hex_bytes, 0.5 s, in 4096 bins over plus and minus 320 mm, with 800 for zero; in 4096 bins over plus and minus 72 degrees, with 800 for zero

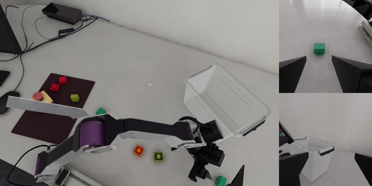R 323 507 71, 43 1 90, 90 -12 -42, 89. L 257 661 114, 56 72 -39, -57 0 -82, 52. Camera 729, 0 83 56, 100 0 0

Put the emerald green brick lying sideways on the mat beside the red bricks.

80080080080080080000081280D96681680D7E9658
